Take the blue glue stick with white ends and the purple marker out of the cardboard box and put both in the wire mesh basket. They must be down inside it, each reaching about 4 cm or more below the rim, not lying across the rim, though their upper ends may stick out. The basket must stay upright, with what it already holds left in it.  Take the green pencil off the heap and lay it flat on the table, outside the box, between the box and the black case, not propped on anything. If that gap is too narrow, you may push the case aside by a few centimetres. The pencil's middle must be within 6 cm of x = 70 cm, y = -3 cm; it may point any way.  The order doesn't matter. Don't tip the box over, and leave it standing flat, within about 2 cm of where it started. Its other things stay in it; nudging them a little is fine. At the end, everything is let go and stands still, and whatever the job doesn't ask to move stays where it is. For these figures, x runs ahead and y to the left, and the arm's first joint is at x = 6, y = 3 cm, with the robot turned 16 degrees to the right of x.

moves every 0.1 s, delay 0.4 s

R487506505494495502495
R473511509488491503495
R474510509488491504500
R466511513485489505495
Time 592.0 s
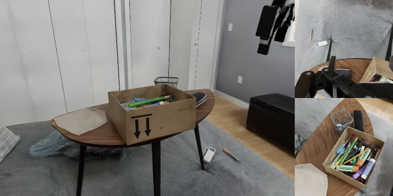C519 R570518375505595529426524437088e656470276

R459511515482487505495
R466506512486489505500
R462508514484488505495
R458509515483486506495
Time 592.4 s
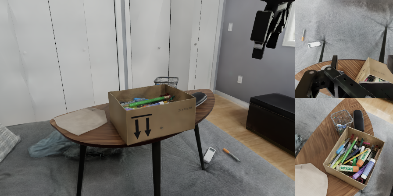C519 R566521376502597523430518431082e654466281

R465505512486489505500
R462507515485488505495
R458508516483487506495
R466505512486489505500
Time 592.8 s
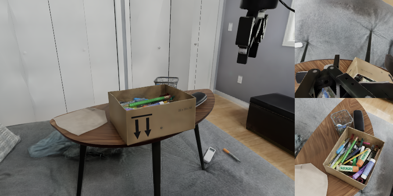C519 R558525379497600508437504422074e649459292

R463507515485488505495
R460508515483486505495
R468504510486489504500
R465506512484488504495
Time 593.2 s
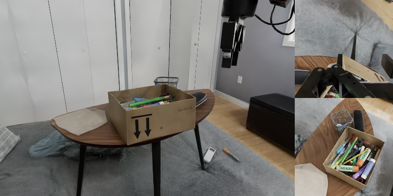C519 R548529382492599493447490416067e641454304

R462507513482486504495
R469503510485489504500
R465505514483488504495
R461506515482486505495
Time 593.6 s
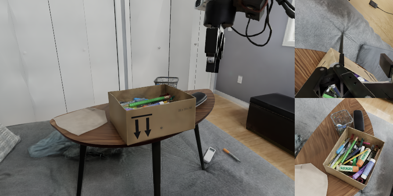C519 R539533385489597479456477413061e632452317

R469502512485489504500
R465505515484488505495
R462507516482486505495
R469503514486489504500
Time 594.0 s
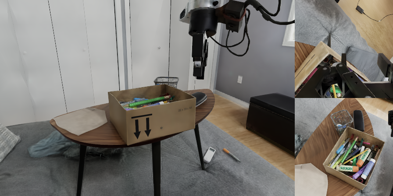C519 R531536388489593464467462413054e622453329

R465505518484488505495
R462506519482486506495
R470502516485489505500
R468504518485489505495
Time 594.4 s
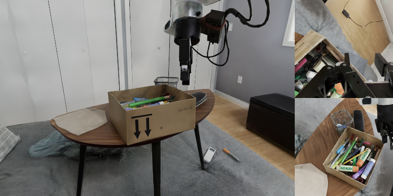C519 R522540390491586450479449417047e610457341

R469504516486489505495
R469501515486489506500
R476499513489492505500
R479498513490493504496
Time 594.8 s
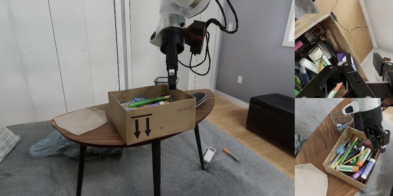C519 R513543393494578437489437423041e599466354

R482497512491493504500
R483495510492494504500
R484495510492495504500
R486496509493495504500
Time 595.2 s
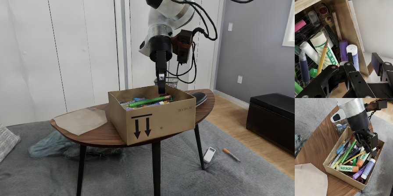C519 R506547396498570429497429430037e591477364

R487496508493496504500
R488496508494496503500
R488495507494496503500
R491494507495498502500
